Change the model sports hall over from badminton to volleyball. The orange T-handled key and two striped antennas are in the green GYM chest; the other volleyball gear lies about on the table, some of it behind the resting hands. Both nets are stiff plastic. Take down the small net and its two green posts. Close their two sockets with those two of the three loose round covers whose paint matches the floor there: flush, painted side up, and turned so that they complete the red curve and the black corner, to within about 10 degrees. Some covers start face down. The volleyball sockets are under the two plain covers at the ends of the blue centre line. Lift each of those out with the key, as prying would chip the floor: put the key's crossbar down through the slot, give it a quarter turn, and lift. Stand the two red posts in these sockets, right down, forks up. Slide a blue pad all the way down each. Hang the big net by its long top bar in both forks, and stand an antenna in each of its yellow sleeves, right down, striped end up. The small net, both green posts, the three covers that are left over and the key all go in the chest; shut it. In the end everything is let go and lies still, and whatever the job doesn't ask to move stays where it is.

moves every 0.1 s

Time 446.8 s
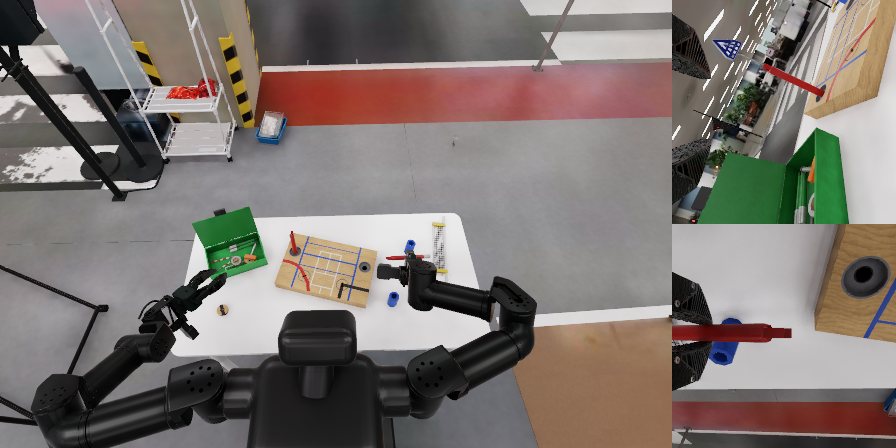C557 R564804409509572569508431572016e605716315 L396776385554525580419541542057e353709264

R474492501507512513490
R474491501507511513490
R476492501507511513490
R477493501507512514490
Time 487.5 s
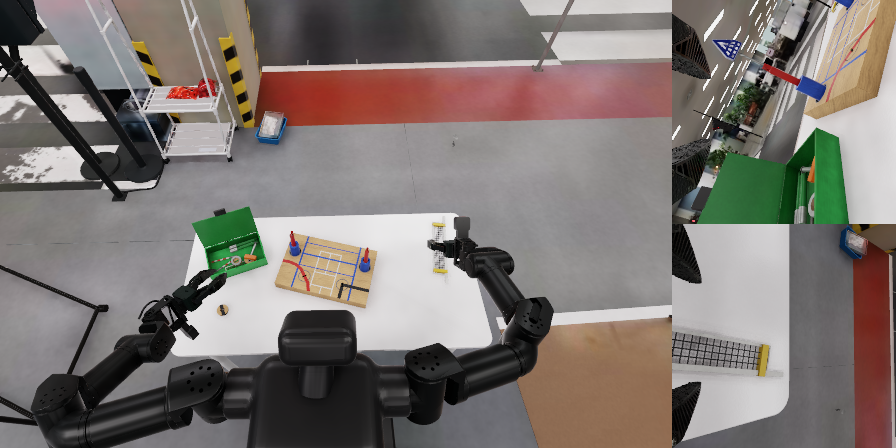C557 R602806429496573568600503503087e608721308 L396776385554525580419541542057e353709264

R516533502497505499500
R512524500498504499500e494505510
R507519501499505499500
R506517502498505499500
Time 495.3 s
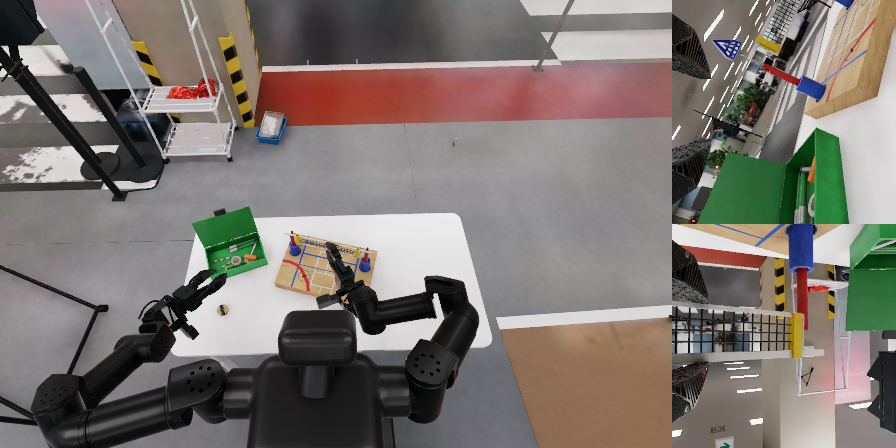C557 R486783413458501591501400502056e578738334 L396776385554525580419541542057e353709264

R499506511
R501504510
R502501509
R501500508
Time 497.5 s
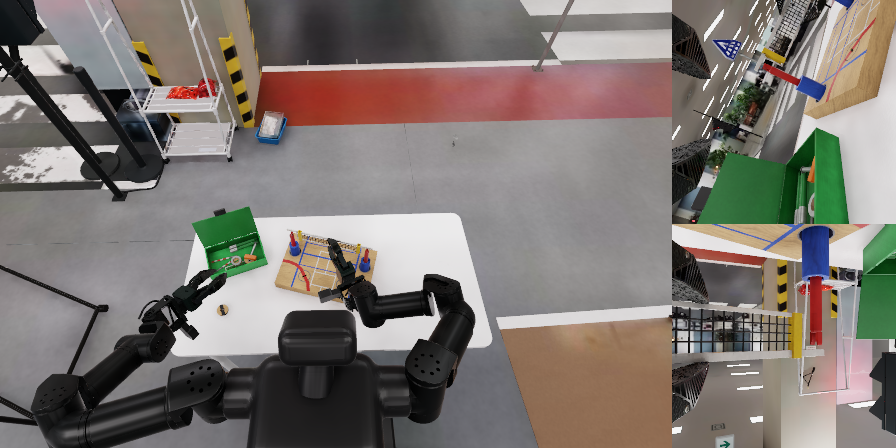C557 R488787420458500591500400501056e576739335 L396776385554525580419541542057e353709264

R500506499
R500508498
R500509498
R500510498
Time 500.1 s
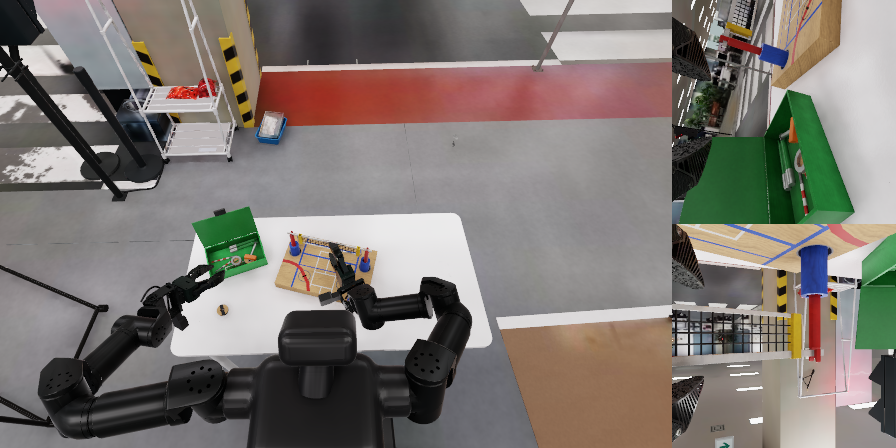C557 R488793418458500591500400500079e575742334 L390787393550545574414520546052e352710273

R514498475 L486517522497505516494
R510502476 L490510515498504511500
R514500479 L491508513498503509494
R523497479499501500500 L489512513497504511495
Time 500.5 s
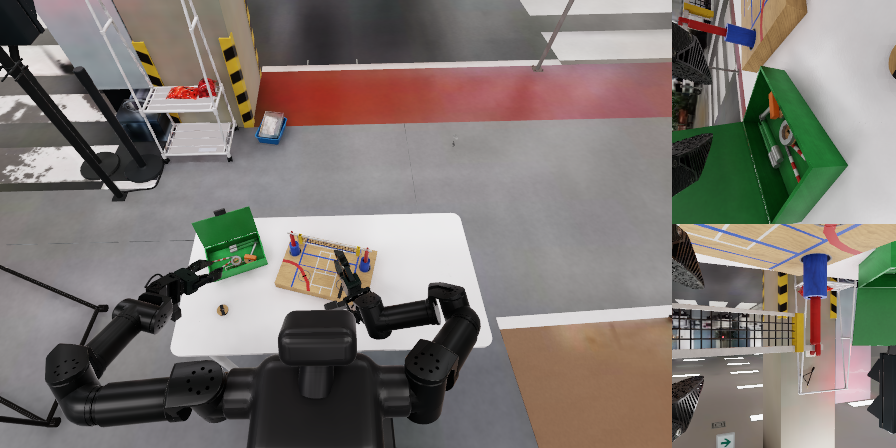C557 R494792409459500591500400500079e581741330 L385793399546556569415507551047e352711280

R526500479 L491510515498504510500
R525498481498501500500 L492509514498505510494
R530497484498502500500 L492511512497505510495
R533495485498503500500 L492510514497505510500
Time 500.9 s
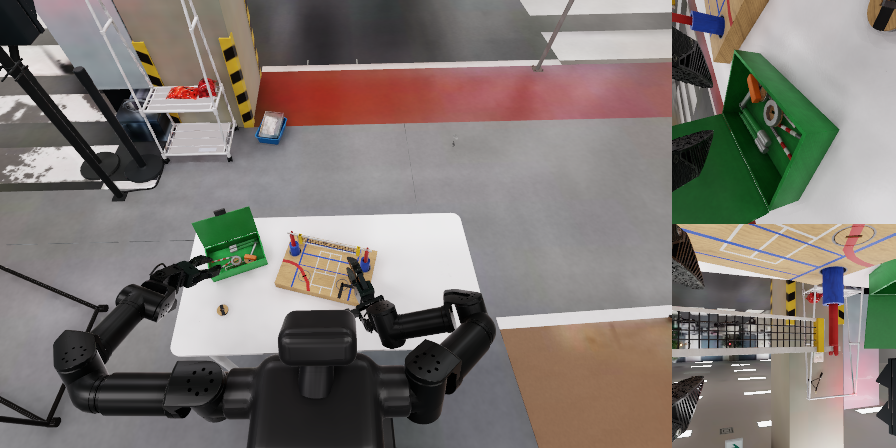C557 R506792402461503592499400503079e591737324 L382799403541566563418496557041e353712288

R521497490 L495506509498503506500
R521497492499501501500 L495505509498503506495
R529495492498502501500 L493510509497505509500
R536496491498503500500 L494509512497506509500
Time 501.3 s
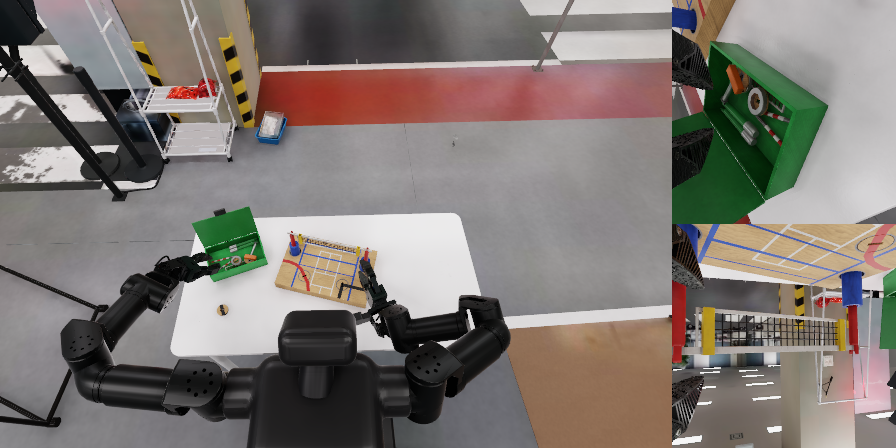C557 R518791398464506593500400506079e598732318 L379803407537573558423490563038e355712294

R522496494 L496505509498504506500
R523497496498502500500 L495505508498504506500
R530496495498503500500 L494509508497505508500
R536496495498504500500 L494510510496506509500
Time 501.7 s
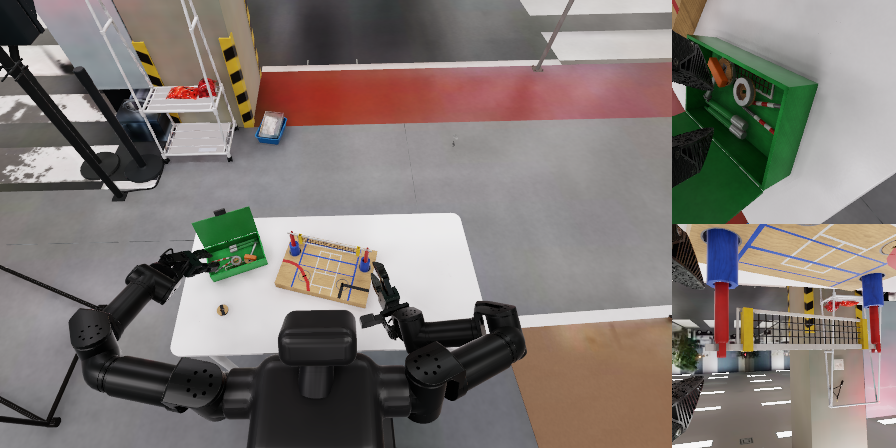C557 R529790395468508594500400509079e605727311 L377806410533579552429484569037e356713300

R523497496 L496507507497504506500
R523496498499502500500 L496506507498504506494
R530496498498502500500 L494510506496506508494
R537496498497504500500 L496510508495507508495
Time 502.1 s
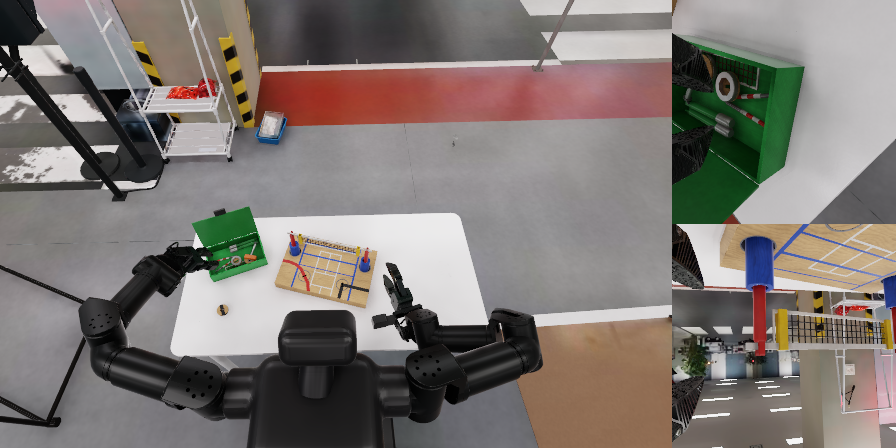C557 R541789394471512595501401512079e610722303 L376809413529584546437481575033e359713307

R524496498498503500500 L497506506497504505500
R523495498498503500500 L496506505497504505500
R530495497498503501500 L494509504496506508500
R537495497498504500500 L496509507496507508500
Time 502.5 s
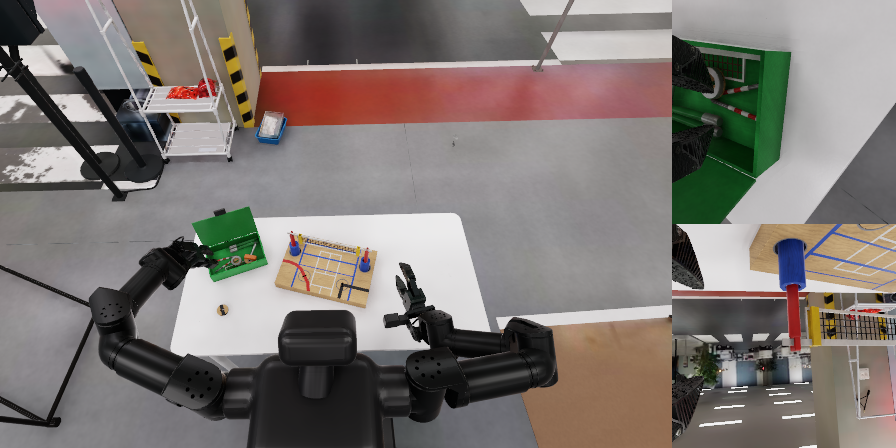C557 R553788392475515596502401516079e614716294 L374812415524589539446479581032e362714314

R526497498498503499500 L498507505497505505500
R525495498498503500500 L497506504496505505500
R530493496497504501500 L497508503495506507500
R535492496498505500500 L498507505496507507500
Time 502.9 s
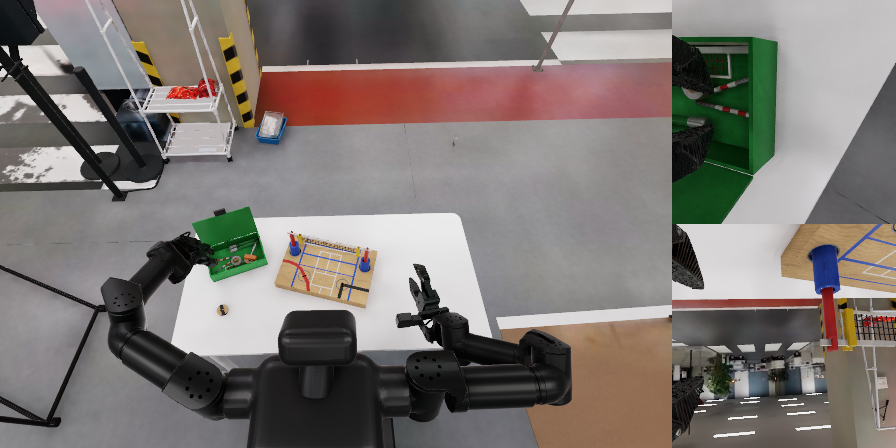C557 R565787390480520596503402521079e616712284 L373815417519593532455479587031e366714320

R523492498499503500500 L499505503497505505500
R518492499498504500500 L498505503497504504500
R518490499498504500500 L499505502496504504500
R515489499499503500500 L499504502497504504500
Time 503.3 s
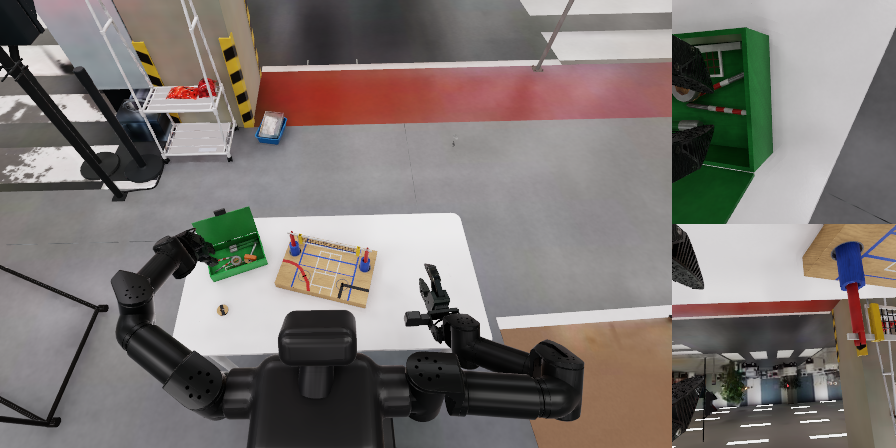C557 R573785389486523596504403524079e616708277 L373817418515595527462481590031e370715324

R512491499499503500500 L499504501498503503500
R509492500 L499503500498502502500
R508493500500502500500 L499503500
R508494500 L499503500499502502500
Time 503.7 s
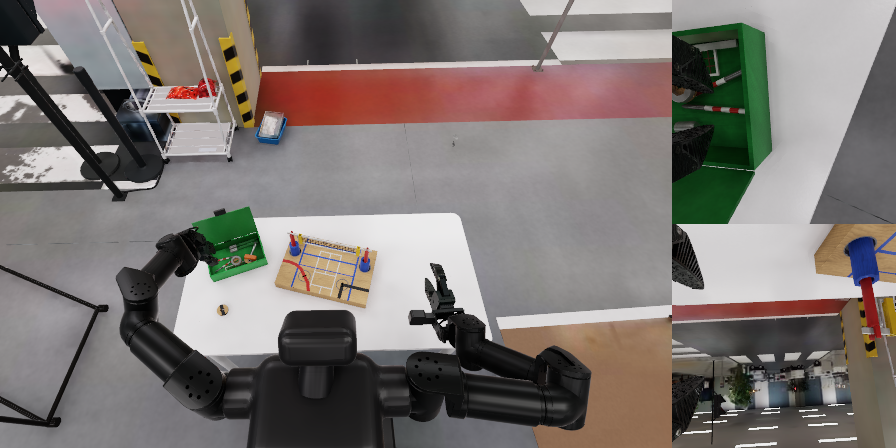C557 R577783388489525596505403525079e616707273 L372818418513596524465481592031e372715326

R506494500499502500500 L499503499498502502500
R506494500 L501502500498502501500
R505493501500501501500 L499502501499502502500
R504496501 L499502500
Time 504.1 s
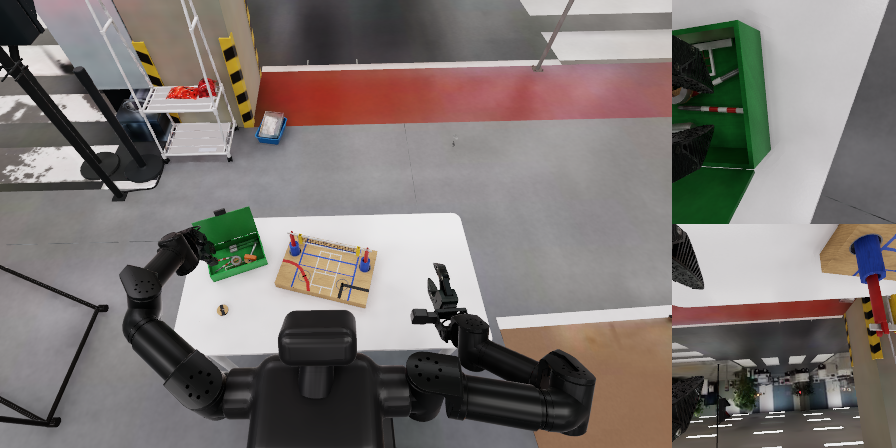C557 R579782388490526596506404527079e616706270 L372819418511597522468482593031e373715328

R502497501
R501498501
R501498501
R501498501
R501498501
hold
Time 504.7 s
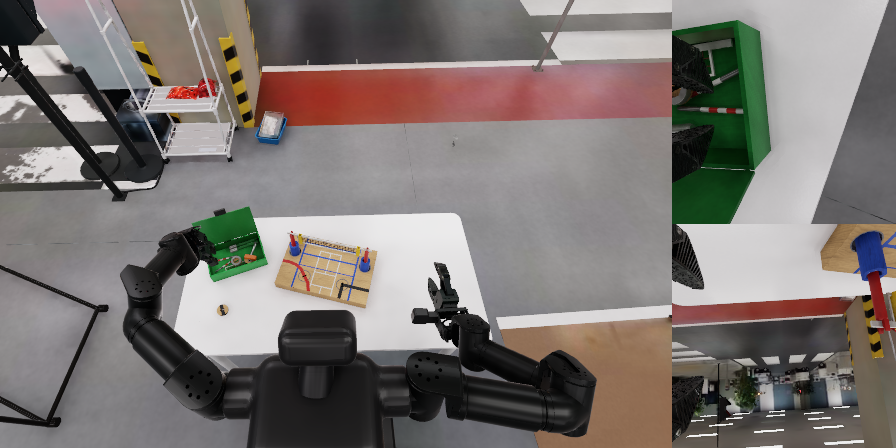C557 R580781388490526596506404526079e616705270 L372819418511597522468482593031e373716328

hold
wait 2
L500508501500501500491
L500516503500502500491
L501519504500502500487
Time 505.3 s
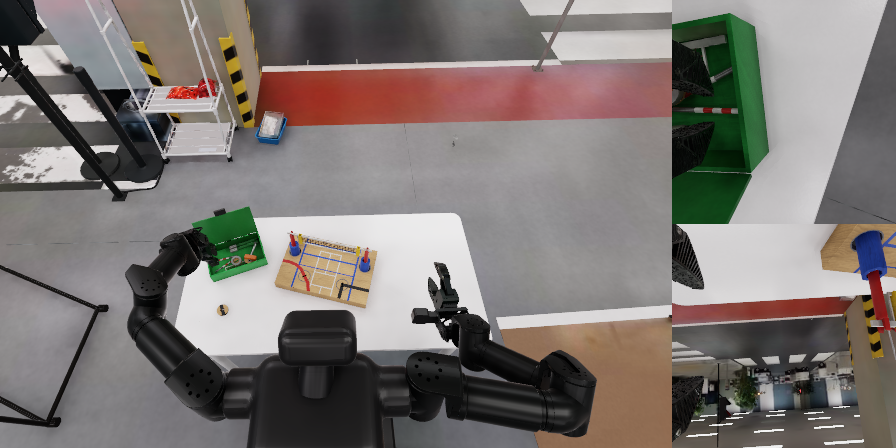C557 R580781388490526596506404526079e616705270 L372823419511597522470482594024e375718330

L501518504500502500491
L501514504500501499494
L501511503
L500507501
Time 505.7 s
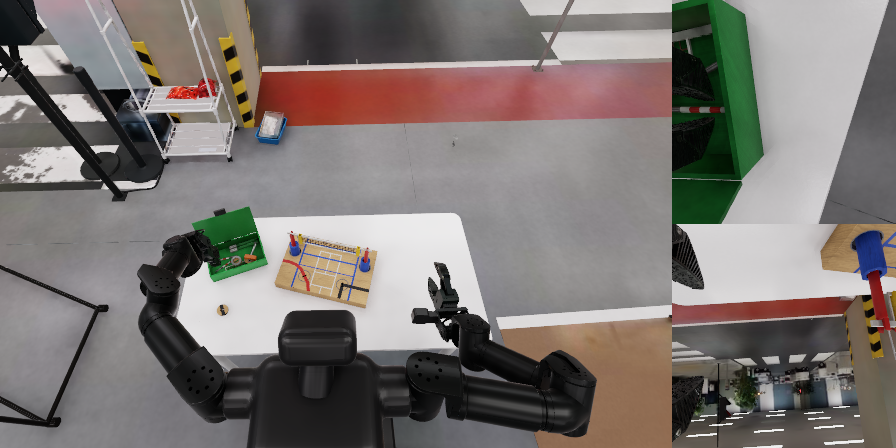C557 R580781388490526596506404526079e616705270 L373828420512597521471483594018e380722332

L502504501
L502503501
L502505500
L502504499500500500483
